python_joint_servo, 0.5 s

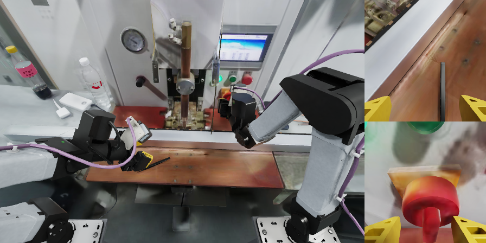R joints 22 113 37 60 23 7, 449 -204 86, 97 -5 -25, -5 -100 -1, 44. L joints -31 65 21 0 19 19, 224 114 79, 42 -63 -66, -84 -54 -3, 59. Camera -84 -2 561, 67 -1 -75, -1 -100 0
right.servo_j([0.375, 1.965, 0.643, 1.049, 0.410, 0.123])
right.gripper.move(0.044)
left.servo_j([-0.547, 1.131, 0.369, -0.001, 0.326, 0.330])
left.gripper.move(0.059)

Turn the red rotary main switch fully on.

right.servo_j([0.359, 1.975, 0.637, 1.059, 0.395, 0.105])
left.servo_j([-0.389, 0.970, 0.488, -0.387, 0.469, 0.482])
left.gripper.move(0.093)
